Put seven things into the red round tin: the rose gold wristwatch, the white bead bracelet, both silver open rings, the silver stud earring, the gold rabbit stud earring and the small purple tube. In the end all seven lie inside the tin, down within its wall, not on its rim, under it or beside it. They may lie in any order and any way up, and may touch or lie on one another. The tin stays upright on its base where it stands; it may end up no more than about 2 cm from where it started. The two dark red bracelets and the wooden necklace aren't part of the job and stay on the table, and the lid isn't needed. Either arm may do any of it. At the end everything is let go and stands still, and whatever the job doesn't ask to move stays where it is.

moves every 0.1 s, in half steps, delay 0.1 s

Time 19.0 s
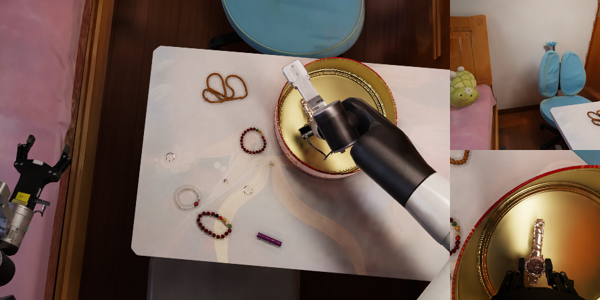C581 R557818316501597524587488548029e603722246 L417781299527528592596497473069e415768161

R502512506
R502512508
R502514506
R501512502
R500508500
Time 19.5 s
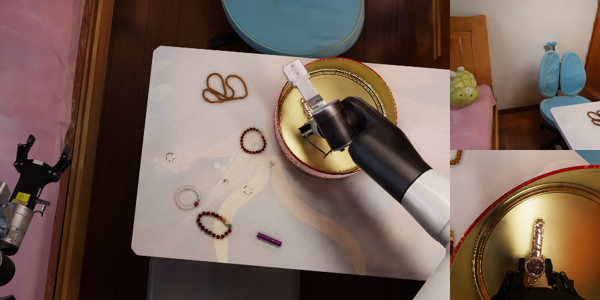C581 R557821318501597524587487548029e601721247 L417781299527528592596497473069e415768161

R500504500e497492503
Re497490503
hold
hold
hold
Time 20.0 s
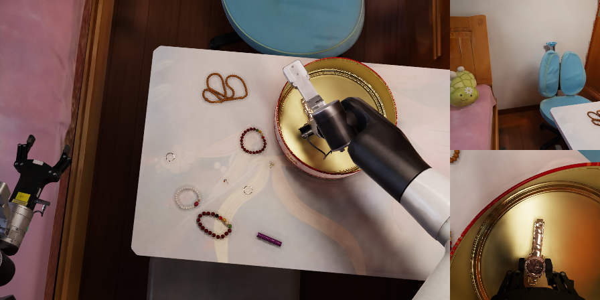C581 R557822317501597524587487548029e601720248 L417781299527528592596497473069e415768161

R498500501501500502514
R498498501500500500512
R502498501500500500510
hold
hold
hold
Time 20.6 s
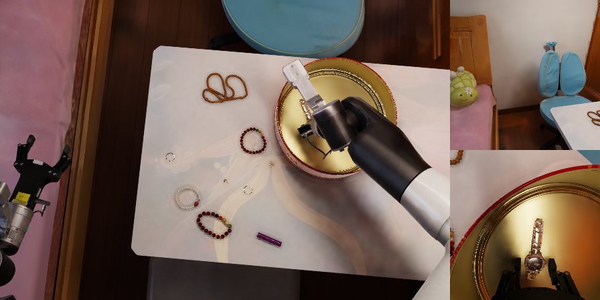C581 R557821317500597524587488548039e601720248 L417781299527528592596497473069e415768161

hold
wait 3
R498466499500500500528
R495434497500500500528
R480404495502496501518
R469392488501492502500
